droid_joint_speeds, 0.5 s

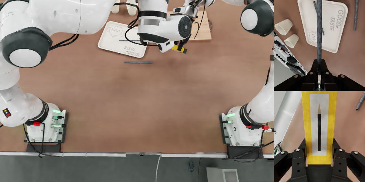R joints 19 44 4 -91 34 84 -97, 385 -187 112, -83 29 -48, 56 44 -70, 45. L joints -54 27 -18 -93 47 97 13, 376 22 255, 50 43 -75, -86 27 -43, 7. Camera -222 21 1028, 35 2 -94, 2 -100 -1

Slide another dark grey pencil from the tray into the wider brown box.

[0.00, 0.00, 0.00, 0.00, 0.00, 0.00, 0.00, 0.94, -0.15, 0.39, 0.05, 0.51, 0.04, -0.12, 0.04, 1.00]
